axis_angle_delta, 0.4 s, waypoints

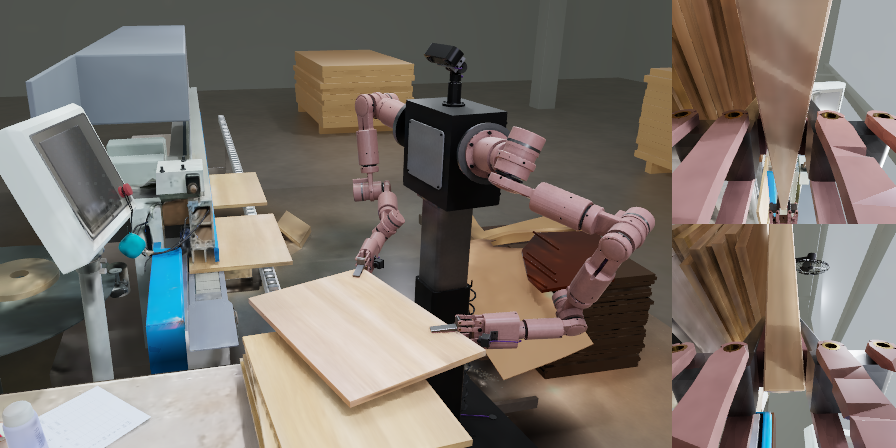R 325 171 169, 57 82 -2, 3 1 100, 15. L 264 520 168, 96 -29 -2, 3 1 100, 15. Camera 935 1679 923, -32 -88 -34, -94 34 0

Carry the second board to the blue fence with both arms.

right position: 0.1 0.0 1.7; rotation: 0.19 -0.97 0.12 1.7; gripper: 0.0
left position: 0.0 0.0 1.6; rotation: 0.32 -0.73 0.61 1.4; gripper: 0.0
